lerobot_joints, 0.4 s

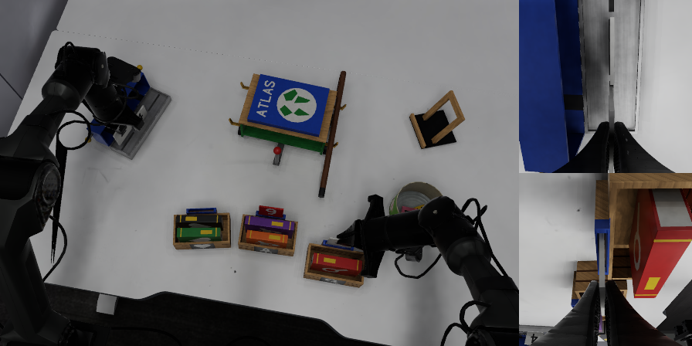R joints 7 98 -50 44 51 66, 276 -154 89, 0 55 -84, -100 -1 -1, 2. L joints 4 122 -97 0 68 21, 433 336 79, 1 0 -100, -28 -96 -1, 2. Camera 30 -37 944, 38 7 -92, 19 -98 0
{"right_j1.pos": 7.1, "right_j2.pos": 98.3, "right_j3.pos": -50.1, "right_j4.pos": 44.0, "right_j5.pos": 51.0, "right_j6.pos": 66.2, "right_grip.pos": 2, "left_j1.pos": 3.8, "left_j2.pos": 122.4, "left_j3.pos": -97.3, "left_j4.pos": -0.1, "left_j5.pos": 67.8, "left_j6.pos": 20.8, "left_grip.pos": 2}

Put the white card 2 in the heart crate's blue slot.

{"right_j1.pos": 6.5, "right_j2.pos": 98.7, "right_j3.pos": -50.3, "right_j4.pos": 42.9, "right_j5.pos": 50.7, "right_j6.pos": 66.6, "right_grip.pos": 0, "left_j1.pos": 3.8, "left_j2.pos": 122.4, "left_j3.pos": -97.3, "left_j4.pos": -0.1, "left_j5.pos": 67.8, "left_j6.pos": 20.8, "left_grip.pos": 0}
